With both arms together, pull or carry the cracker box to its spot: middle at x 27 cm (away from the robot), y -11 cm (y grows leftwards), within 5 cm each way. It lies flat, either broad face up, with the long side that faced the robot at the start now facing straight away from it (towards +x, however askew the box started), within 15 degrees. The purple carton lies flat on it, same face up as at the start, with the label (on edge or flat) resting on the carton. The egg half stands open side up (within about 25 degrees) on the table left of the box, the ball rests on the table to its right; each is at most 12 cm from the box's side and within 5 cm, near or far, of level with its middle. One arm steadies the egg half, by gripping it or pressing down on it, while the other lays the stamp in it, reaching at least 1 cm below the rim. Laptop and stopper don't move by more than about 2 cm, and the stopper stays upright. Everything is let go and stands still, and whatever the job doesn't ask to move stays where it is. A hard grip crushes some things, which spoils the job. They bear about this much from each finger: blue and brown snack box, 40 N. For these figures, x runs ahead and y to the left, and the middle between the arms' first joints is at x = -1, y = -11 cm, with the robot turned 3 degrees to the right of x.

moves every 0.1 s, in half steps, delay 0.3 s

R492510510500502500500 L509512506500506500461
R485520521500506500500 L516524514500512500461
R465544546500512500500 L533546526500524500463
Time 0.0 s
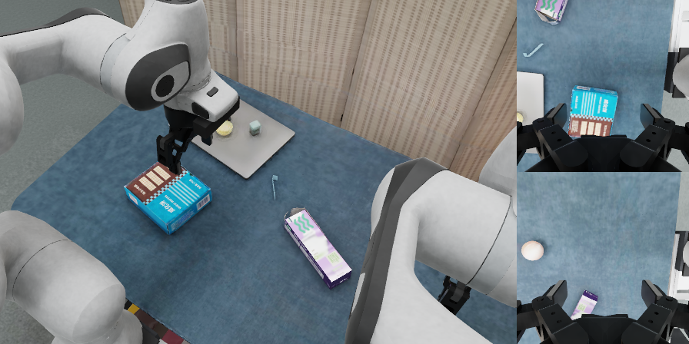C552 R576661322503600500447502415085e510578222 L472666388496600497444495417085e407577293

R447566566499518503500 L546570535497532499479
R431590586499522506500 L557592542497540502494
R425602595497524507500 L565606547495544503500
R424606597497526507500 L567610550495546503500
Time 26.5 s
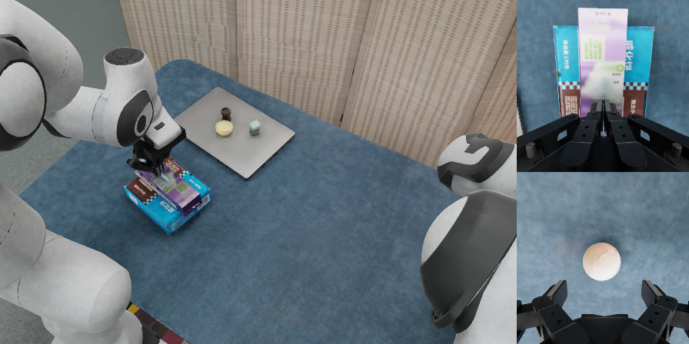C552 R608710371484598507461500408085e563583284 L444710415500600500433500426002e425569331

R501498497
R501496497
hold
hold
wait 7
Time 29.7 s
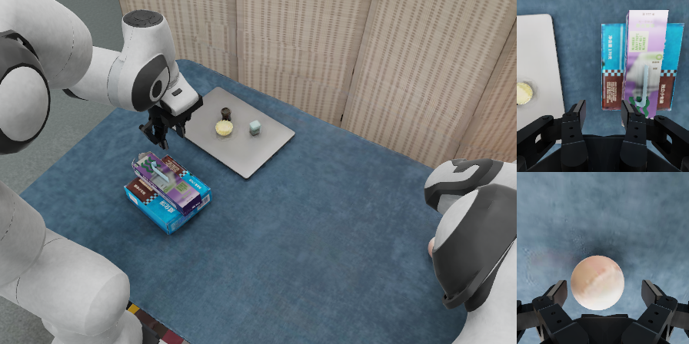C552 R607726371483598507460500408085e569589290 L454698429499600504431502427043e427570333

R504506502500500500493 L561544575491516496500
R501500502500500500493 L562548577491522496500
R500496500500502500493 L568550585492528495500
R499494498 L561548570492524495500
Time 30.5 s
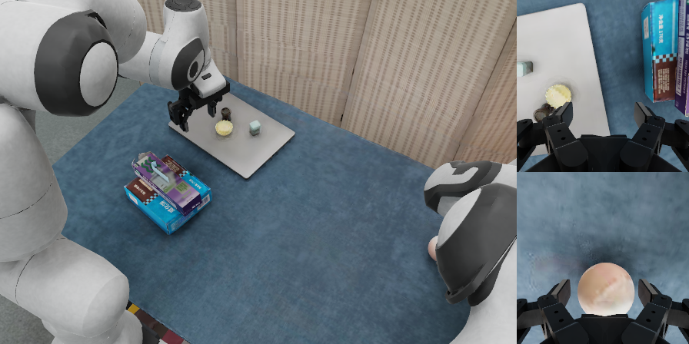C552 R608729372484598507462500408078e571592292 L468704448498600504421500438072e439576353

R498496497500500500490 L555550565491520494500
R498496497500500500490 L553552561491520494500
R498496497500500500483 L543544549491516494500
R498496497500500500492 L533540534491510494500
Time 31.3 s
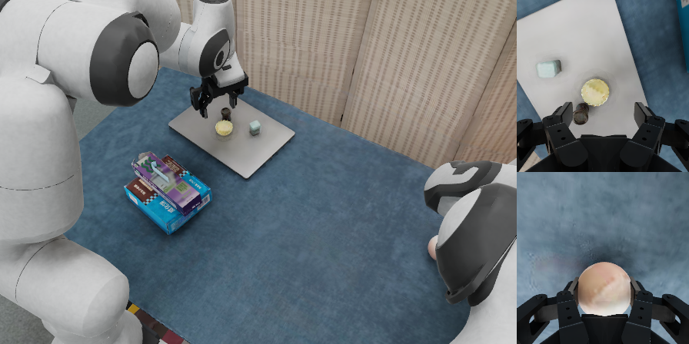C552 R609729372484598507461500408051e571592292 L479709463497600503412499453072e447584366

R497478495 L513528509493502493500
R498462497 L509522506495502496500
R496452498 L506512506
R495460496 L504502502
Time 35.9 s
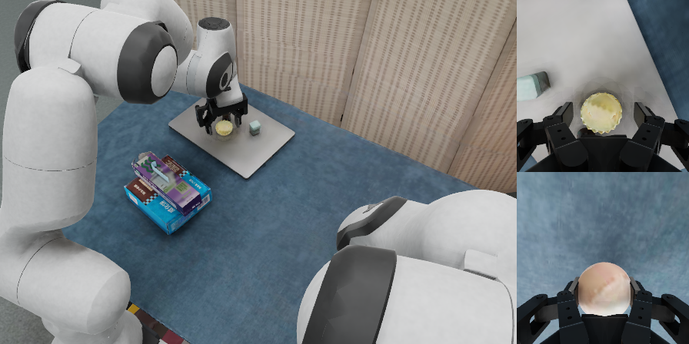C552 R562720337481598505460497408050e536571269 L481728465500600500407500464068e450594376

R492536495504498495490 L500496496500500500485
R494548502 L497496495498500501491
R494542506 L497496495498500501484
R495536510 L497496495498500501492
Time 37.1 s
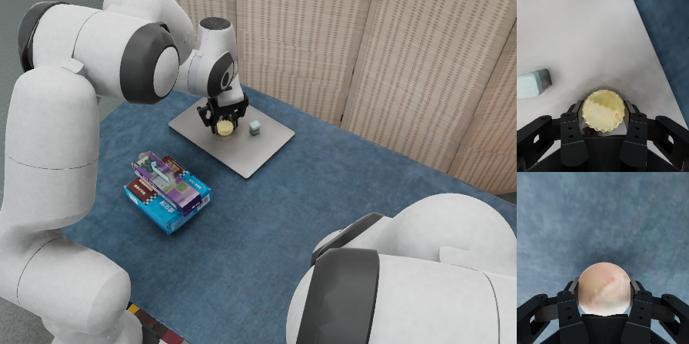C552 R556727331484599507461500408050e536571272 L481728465500600499407500464045e450594377

L497442499
R503498498 L497450499
R503496498 L494466499
R502496499 L493476497
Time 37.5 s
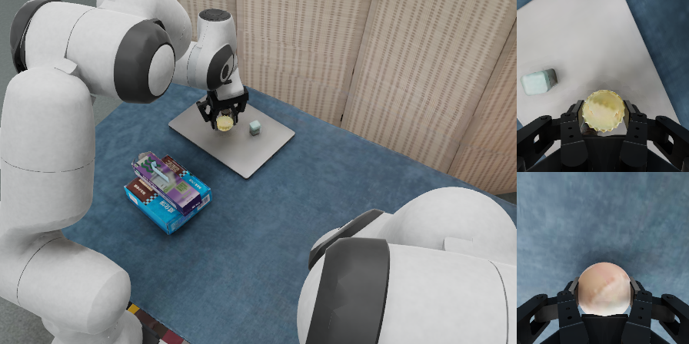C552 R555728332484598507462500408050e538572274 L481722465500600499407500464045e449592375

R499496498 L493480497
R499496498 L493482497
R499496498 L493478497
R499496498 L494476499
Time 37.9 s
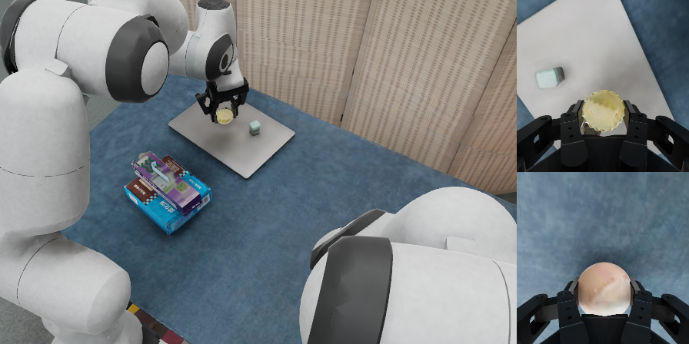C552 R555728332484598507461500408050e538572274 L482717465501600499407500464045e448590372

R501496497 L494478499
R502496499 L493484500
R502496499 L493490500
R502496499 L493494500
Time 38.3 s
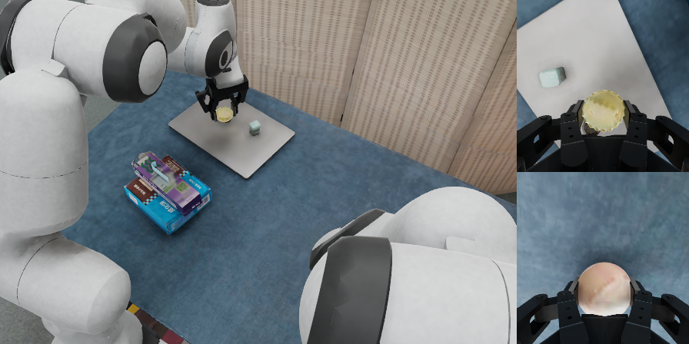C552 R555728332484598507462500408050e538572274 L482714465501600498407500464045e447589371

R502496499 L493496500
R501496497 L493498500
L493498500
L493498500
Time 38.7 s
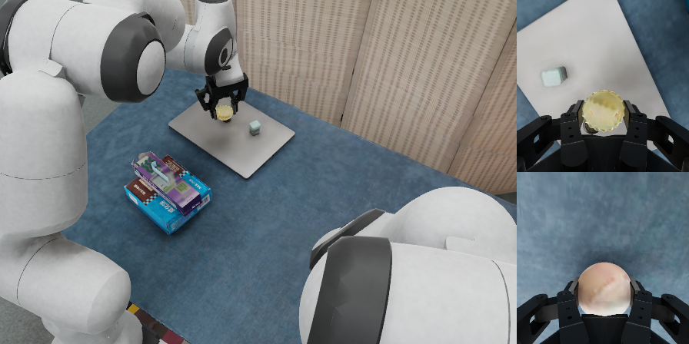C552 R555728332484598507462500408050e538572274 L482713465501600499407501464045e447588371

R500500496 L494498499
R497500495 L496498498
R497500495 L498498497
R497500495 L500500496
R498500497 L500502496
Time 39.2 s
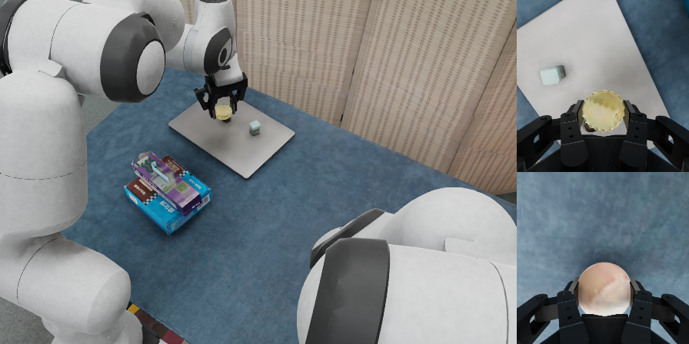C552 R556728333484598507462501408050e537572274 L481713466500600499406500465045e447588371

L501502497
hold
hold
hold
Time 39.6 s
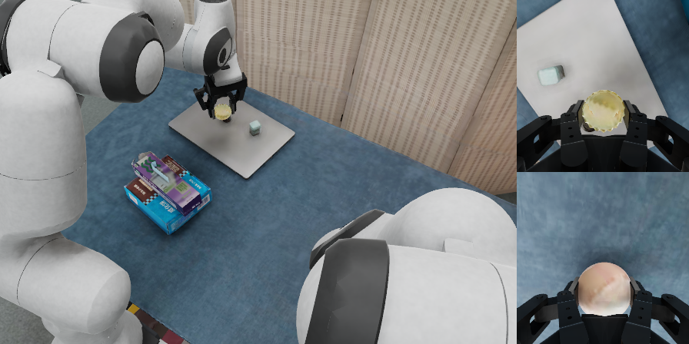C552 R555728332484598507462500408050e537572273 L481713465500600499406500465045e447588370

hold
hold
R500500500500500500514 L505502485502496499490
R500500500500500500510 L506504468502494499490
R500500500500500500526 L507506439502488499490
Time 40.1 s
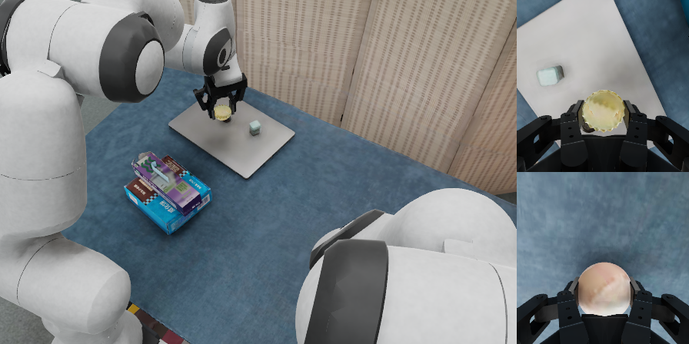C552 R555728332484598507462500408050e537572273 L481713465500600499407500464045e447588370

R500500500500500500518 L507508418500484500490
R500500500500500500514 L505506414500484500490
R500500500500500500513 L503504408500484500490
R500498500500500500509 L502502406502482499490
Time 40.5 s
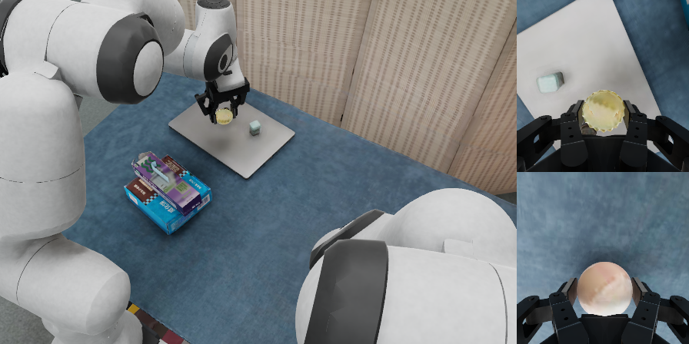C552 R555728332484598507462500408067e537572273 L482714461500600499408500460045e447586368

R500498500500500500509 L501502405502482499490
L498500430502486499490
L498500430500486500490
L500502429502484499490
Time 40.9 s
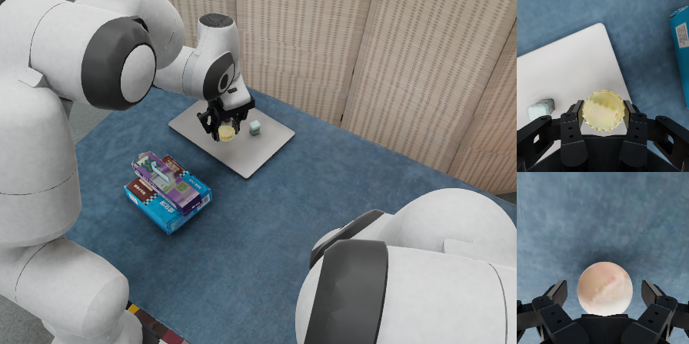C552 R555728332484598507462500408085e537572273 L483716447500600499412500452045e446582362

L503504418503482501490
L503502437503488501490
R500490500 L504502431500486500490
R500480500 L505500429502484499490
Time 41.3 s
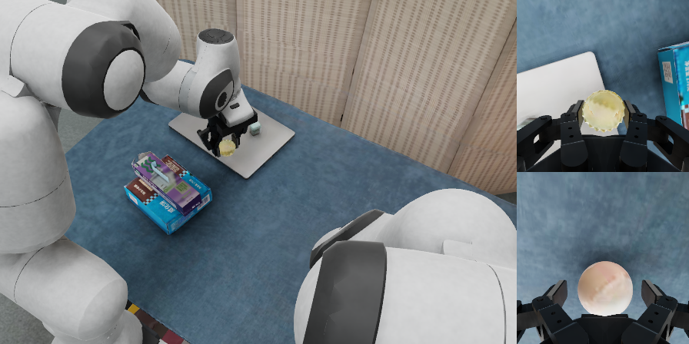C552 R555728332484598507462500408085e537572273 L484717435500600499417500445045e445578356

R500470500 L505502419502482499490
R503474501 L504500439502488499490
R503468498 L505498433502486499490
R503462498 L507498429502484499490
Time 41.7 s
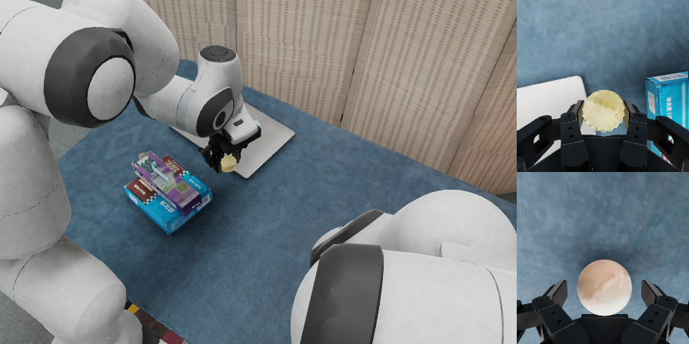C552 R555727332483598507462500408085e536571272 L485718424500600499421499438045e444576351

R502456496 L510500418502482499490
R505464497 L508498438502488499490
R505460497 L510498433502488499490
R504456495 L510498430502484499490
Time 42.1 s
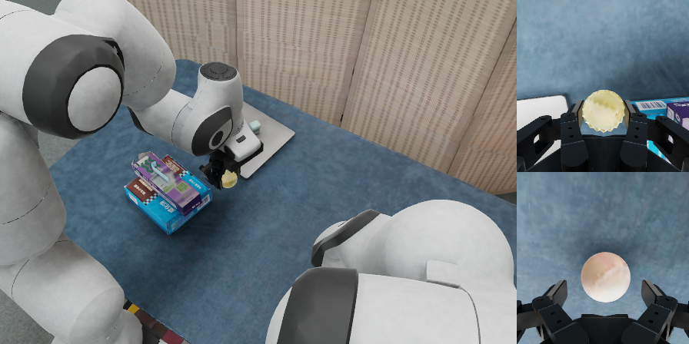C552 R554722333482598508462500407085e531570267 L485720413499600499427499432045e443574346

R504450495 L512500417502482499490
R507462496 L510498437501488497490
R503468501498502501500 L511498434502488496490
R498476504502502506500 L511498431502484496490
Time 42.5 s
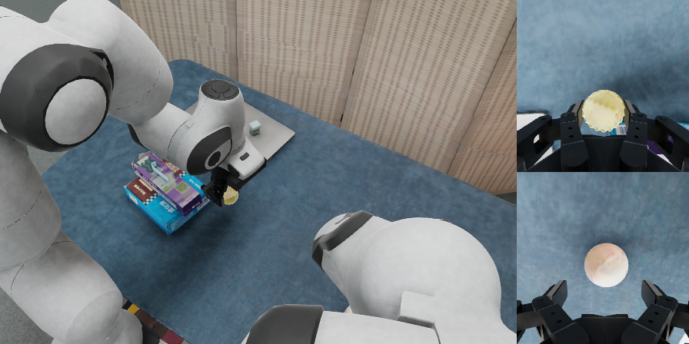C552 R554716333482598508462500408085e525570261 L486721402499600499432499426045e441572341

R493480507502502511500 L513500419502480499490
R494486509503500508500 L513498438502486499490
R488486519506500513500 L513500438501486497490
R484486527508498516500 L513502442502484496490
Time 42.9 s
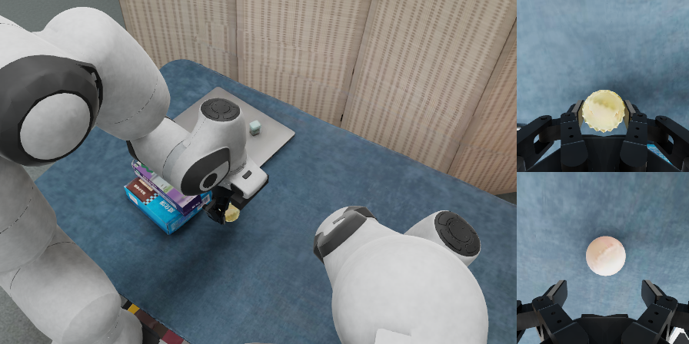C552 R553710333480598509461500408085e521570255 L487722391499600499438499422045e440571337

R483484530510498520500 L513504442501484497490
R490488525507498515500 L512502455501488497490
R487490527508500516500 L513510468501490497490
R483492530507500519500 L513514480501492497490
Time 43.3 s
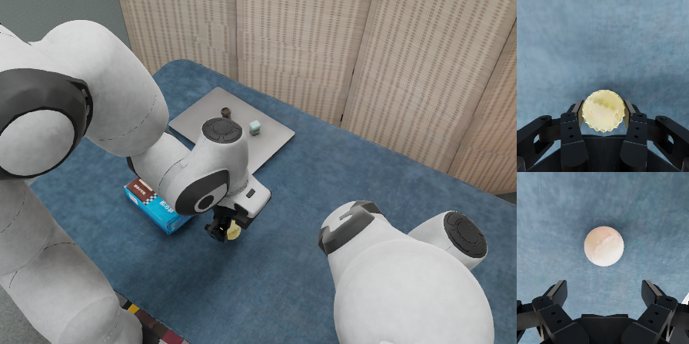C552 R550708334474596511461500408085e521570254 L488724380499600500444499417045e439571333

R481494531508500521500 L512520485501494497490
R489498528508498516500 L512518490
R494500528506498513500 L513522494
R494504525504500514500 L515526498
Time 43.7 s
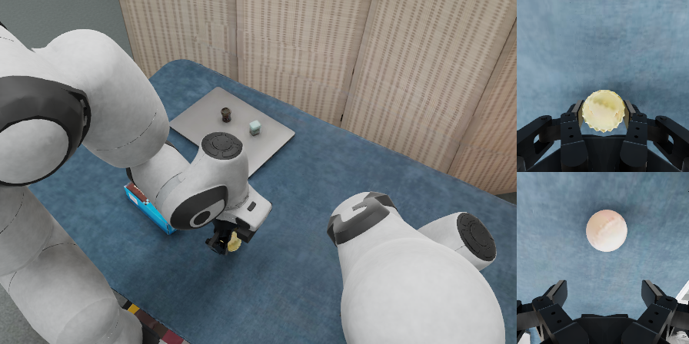C552 R547706336466593514461500408085e522569253 L488725375499600500447500415045e439570332

R493506526504500514500 L514532500
R493508526504500514500 L514534500
R494510528504498514500 L515536502
R497512525503498512500 L515532502
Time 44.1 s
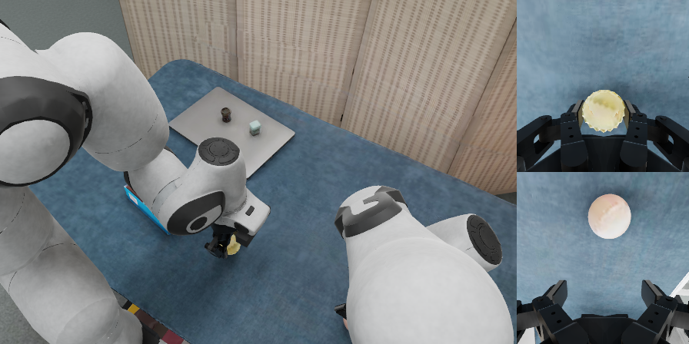C552 R544704338460590518461501408085e522569253 L487726373500600501448501414045e440571333

R502514522501500509500 L515526505
R507516519499500506500 L516520507
R508516516 L515516509
R510514515 L516514511
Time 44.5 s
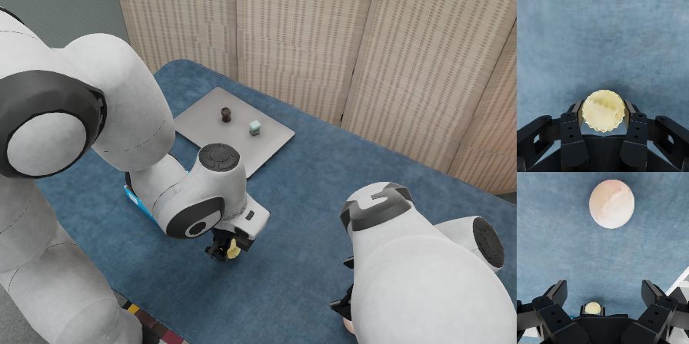C552 R542703340456588520461501408085e523569253 L487729372500600501448501414045e442571335

R509514514 L516512511
R507514512 L514510510
R504516507 L509508506
R504514502 L504504502
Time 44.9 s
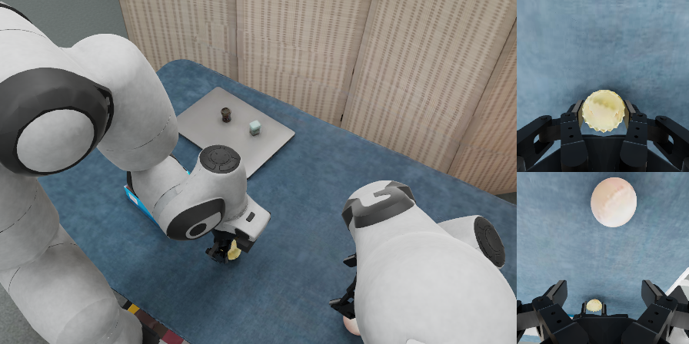C552 R542703341455587520461501408085e524569254 L488730372500600501448501414045e444572337

R503508501
R504504500
R503498498 L496498498
R503496498 L496498498
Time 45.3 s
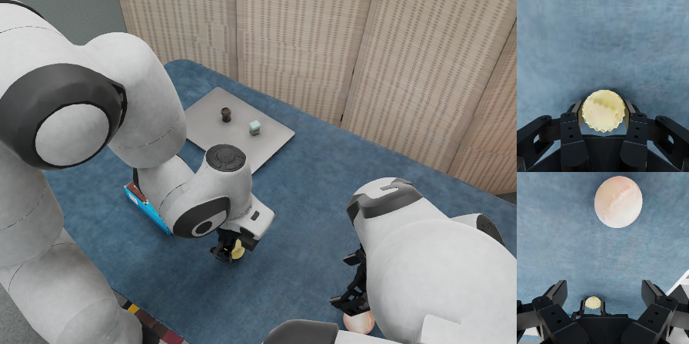C552 R543705342453586519461499408085e527569258 L490732374500600500448500414045e446573339

R502496496 L496498500
R501496497 L496498500
R500496496 L496498500
R500496496 L496498498
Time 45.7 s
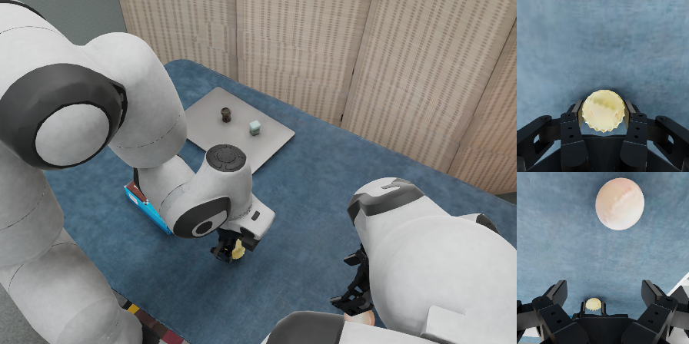C552 R543706343453586519461499408085e528569259 L490732373500600500448500414045e446573339

R500496496 L496498498
R500496496 L496498498
R500496496 L496498498
R500496496 L496498498
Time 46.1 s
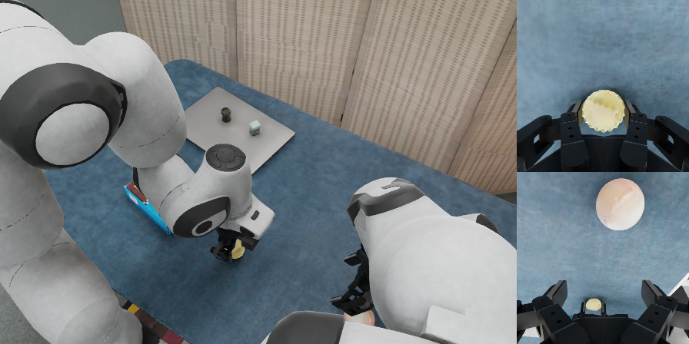C552 R543706343454586519461500408085e528569259 L490732374500600500449500414045e446573339

R498498494 L496498498
R497500492 L496498498
R497502492 L496498498
R498502494 L496498498
L496498498
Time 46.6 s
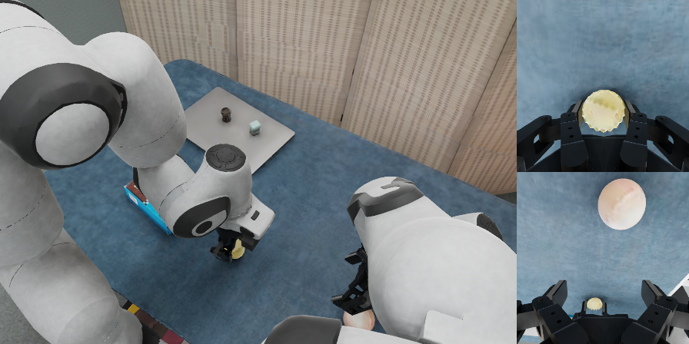C552 R543705343454587520461500408085e527569258 L490732374500600500449500414045e446573339

L496498498
L496498498
L496498498
L497498499500500500514
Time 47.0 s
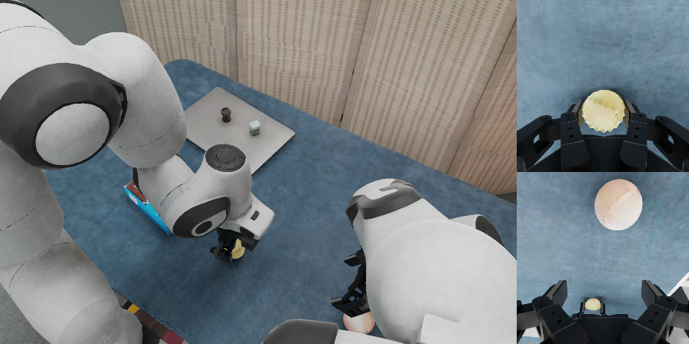C552 R543705342454587519461500408085e527569257 L490732374500600500449500414045e446573339

L497498499500500500505
L500496500500500500519
L502496503500500500511
L506492506502500499525
L507492507502500499513
